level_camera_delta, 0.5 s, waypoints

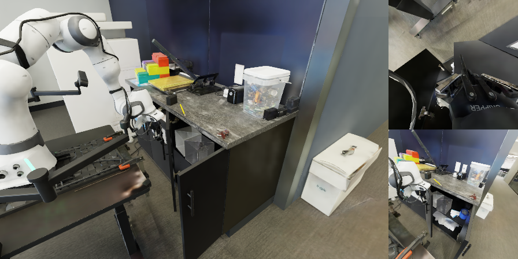R -207 641 997, 26 97 2, -6 0 100, 13. Camera 497, -1 49 87, 100 2 0

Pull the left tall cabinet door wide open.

R496500496500500501519
